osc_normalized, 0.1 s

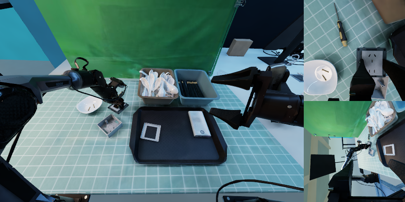R 221 -136 323, 54 78 -31, -13 -28 -95, 99. L 407 208 72, 26 -18 -95, -53 -85 2, 51. Camera 16 32 521, 68 -1 -73, 1 -100 2

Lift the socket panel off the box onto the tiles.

[0.000, 0.000, 0.000, 0.000, 0.000, 0.000, -1.00, 0.002, -0.002, -0.094, 0.008, 0.005, -0.001, 0.20]
